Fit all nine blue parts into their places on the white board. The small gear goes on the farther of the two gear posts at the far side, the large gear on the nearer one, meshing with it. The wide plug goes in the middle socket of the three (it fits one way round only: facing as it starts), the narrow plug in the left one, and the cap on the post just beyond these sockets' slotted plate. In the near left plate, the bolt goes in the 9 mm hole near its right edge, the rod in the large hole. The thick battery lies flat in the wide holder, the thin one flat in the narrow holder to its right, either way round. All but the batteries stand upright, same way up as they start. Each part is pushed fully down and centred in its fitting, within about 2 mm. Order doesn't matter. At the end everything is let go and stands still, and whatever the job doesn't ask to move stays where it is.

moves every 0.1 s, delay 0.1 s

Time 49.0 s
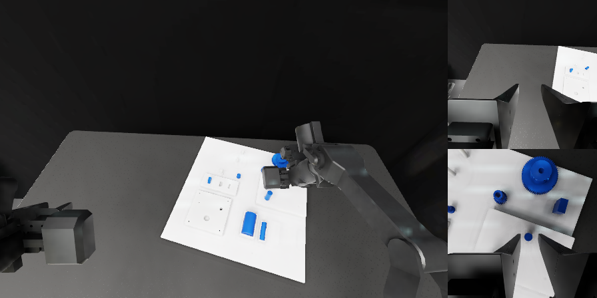C551 R554635330498594533600499508024 L436580284496566575600501504032

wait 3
R500505500
R499513501
R499515501
R499508501
R500503500
hold
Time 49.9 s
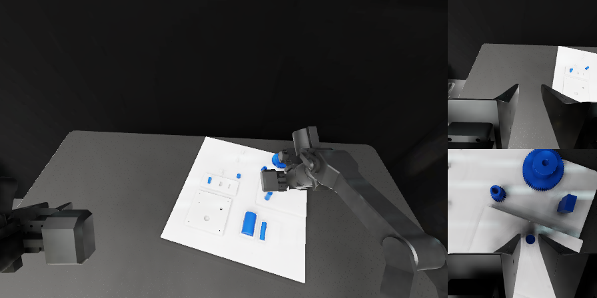C551 R554639330498594533600499508024 L436580284496566575600501504032

hold
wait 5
R500500500500500500476
R500500500500500500476
R500500500500500500490
R500500500500500500491
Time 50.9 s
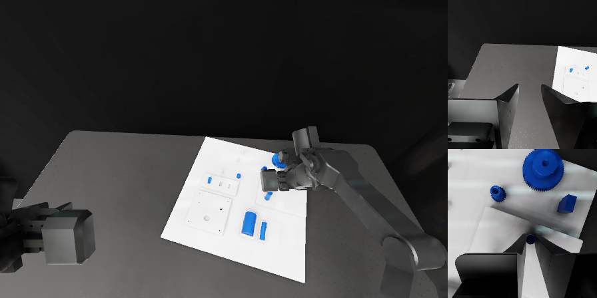C551 R554639330498594534600499508010 L436580284496566575600501504032

R500489500500500500491
R500479499
R497480498
R493485496
R495493497
R498498499
